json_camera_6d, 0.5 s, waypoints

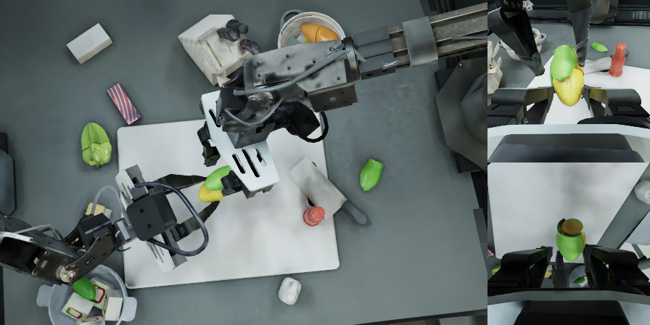R -34 19 721, -21 48 85, 41 83 -37, 43. L -57 47 740, 78 -37 51, 47 88 -8, 30. Camera 846, 0 -20 -98
{"right": {"position": [-0.034, 0.019, 0.721], "rotation": [0.886, -0.273, 0.374, 0.412, 0.832, -0.371], "gripper": 0.043}, "left": {"position": [-0.057, 0.047, 0.740], "rotation": [0.418, -0.295, -0.859, 0.465, 0.882, -0.077], "gripper": 0.030}}

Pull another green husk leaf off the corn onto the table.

{"right": {"position": [-0.041, 0.025, 0.719], "rotation": [0.879, -0.267, 0.394, 0.418, 0.831, -0.368], "gripper": 0.044}, "left": {"position": [-0.057, 0.047, 0.740], "rotation": [0.416, -0.296, -0.860, 0.467, 0.881, -0.077], "gripper": 0.000}}
